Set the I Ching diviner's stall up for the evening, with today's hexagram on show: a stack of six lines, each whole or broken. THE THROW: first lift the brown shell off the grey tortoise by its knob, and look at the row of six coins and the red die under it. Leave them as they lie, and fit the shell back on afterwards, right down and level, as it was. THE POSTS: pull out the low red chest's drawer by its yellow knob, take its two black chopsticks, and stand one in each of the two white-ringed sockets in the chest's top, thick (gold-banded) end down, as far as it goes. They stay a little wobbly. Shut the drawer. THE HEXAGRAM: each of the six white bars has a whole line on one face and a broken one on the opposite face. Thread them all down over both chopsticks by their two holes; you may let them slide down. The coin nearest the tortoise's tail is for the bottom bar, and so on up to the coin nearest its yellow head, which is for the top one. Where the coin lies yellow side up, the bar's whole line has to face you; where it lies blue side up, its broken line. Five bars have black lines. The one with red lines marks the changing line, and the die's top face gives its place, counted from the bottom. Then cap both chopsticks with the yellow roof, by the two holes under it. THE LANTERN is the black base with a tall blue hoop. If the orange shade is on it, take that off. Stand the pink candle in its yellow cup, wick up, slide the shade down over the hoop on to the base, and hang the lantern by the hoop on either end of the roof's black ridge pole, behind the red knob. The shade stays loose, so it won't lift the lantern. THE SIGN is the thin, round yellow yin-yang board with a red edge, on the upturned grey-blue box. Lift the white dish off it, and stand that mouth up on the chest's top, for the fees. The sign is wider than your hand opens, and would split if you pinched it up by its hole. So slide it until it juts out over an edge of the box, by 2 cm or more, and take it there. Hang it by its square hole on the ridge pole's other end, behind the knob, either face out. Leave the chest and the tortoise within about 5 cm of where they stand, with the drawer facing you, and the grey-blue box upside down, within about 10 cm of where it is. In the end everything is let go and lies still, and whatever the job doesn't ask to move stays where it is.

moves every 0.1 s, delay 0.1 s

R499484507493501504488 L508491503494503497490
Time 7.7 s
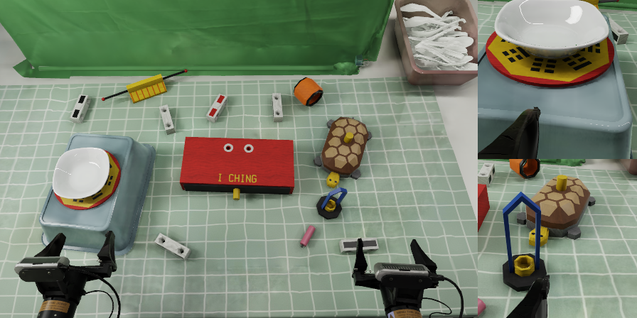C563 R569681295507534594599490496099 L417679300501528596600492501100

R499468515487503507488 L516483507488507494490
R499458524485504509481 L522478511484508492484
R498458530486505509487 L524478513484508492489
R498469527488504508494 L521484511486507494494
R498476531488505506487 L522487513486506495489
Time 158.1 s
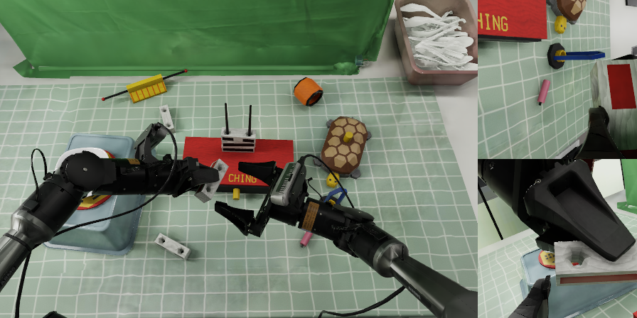C563 R489652315408508538538526589098 L484651319577557526560420496026

R486496503503498504500
R488496502502498503500
R490496502502498502500
R493496501
R493496501
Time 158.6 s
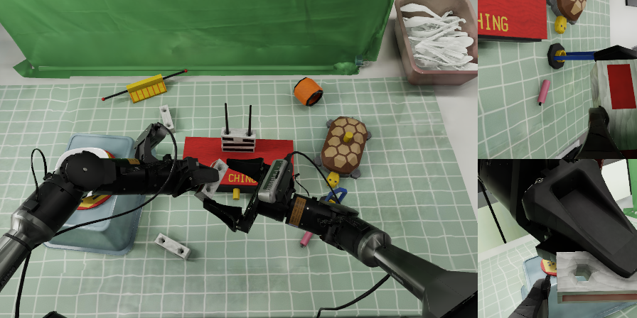C563 R485653316407505536536524590098 L484651319577557527560420496026

R492496501
R491496502
R494497502
R497499501
hold
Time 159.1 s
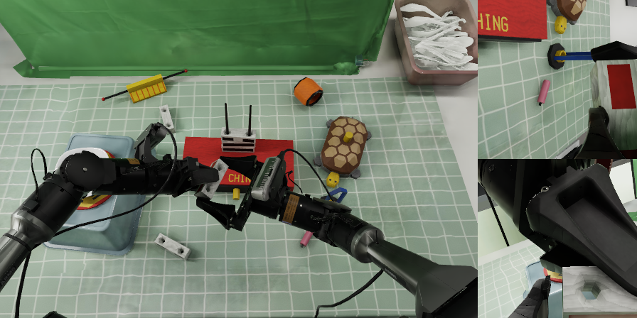C563 R482652317407504535535524590098 L484651319577557527560420496026

hold
hold
R501500500500501500460
R501500501500501500460
R500500500500500500460
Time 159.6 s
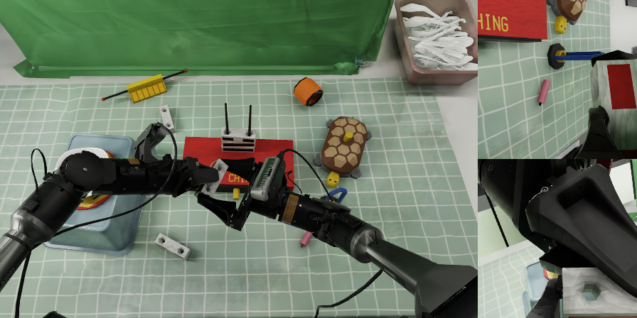C563 R482652317407504536536524590082 L484651319577557527560420496026

R500500500499500500460
R500500500499500500460
R500500500499500500460
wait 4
L501501500500500500528
L500500500500500500528
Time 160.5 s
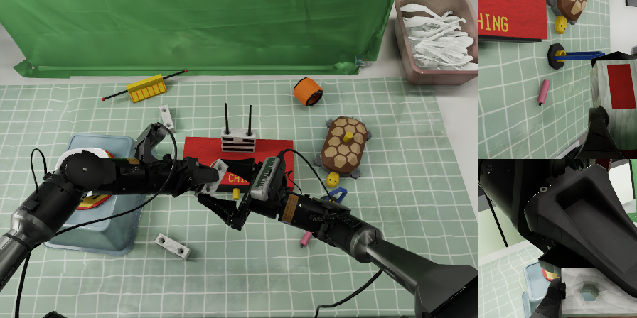C563 R482652317407504536536525590082 L484651319577557527560420496039

L500500500500500500522
R500498499 L500501499500500500505
R500497498 L501501499
R500497498
R500497499
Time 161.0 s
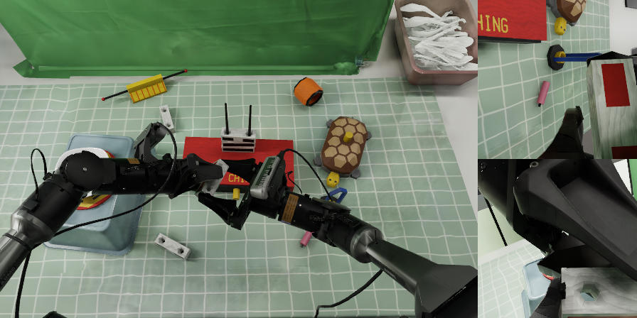C563 R482653317407505537537526589082 L484651319577557527560420497052

R500497499
R500498499
R500498499 L491494496
R500498499 L482487492
L475482489
L472481486
L481488490
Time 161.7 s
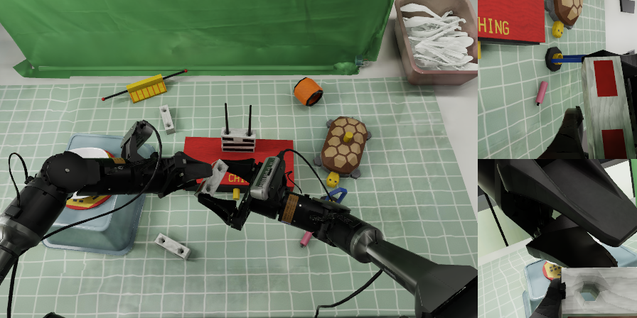C563 R482652317407504536536525590082 L476645317578556529559419497052

L490494493
L497499497
L498500498
L498500499
L498500499
hold
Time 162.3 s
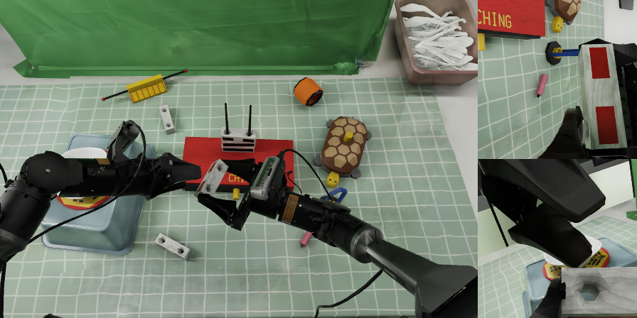C563 R482652317407504536536525590082 L475644316578556528560420497052

hold
hold
hold
hold
hold
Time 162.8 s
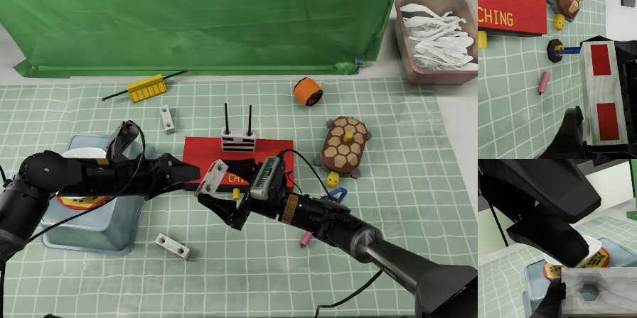C563 R482652317407504536536525590082 L475645316578557527560420497052

hold
R501493513500506496490 L491505507503500507500
R503486527500513492490 L482510514505500513500
R503488526500513492490 L483510513505500512500
R502489531497515491490 L480515516504500514500
R500488536496517490490 L478518519505501516500
R500489532496515492490 L481516517504501514500
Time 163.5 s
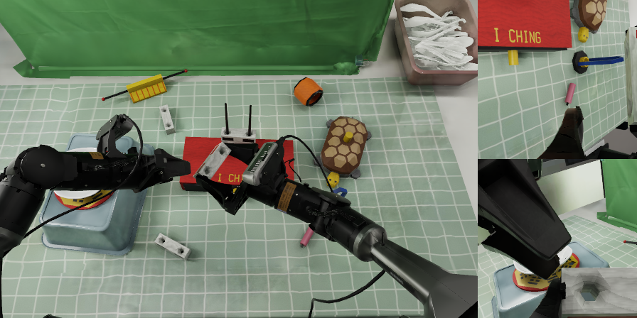C563 R482646327414513550551517584082 L467647321567566533572431491052

R500488534495516492490 L479518518505501515500
R499488537494518492490 L476519520506501517500
R499492531495516493490 L479516518505500515500
R498497534494517491490 L476517522507500517500
R497499538494519489490 L473518525508500519500
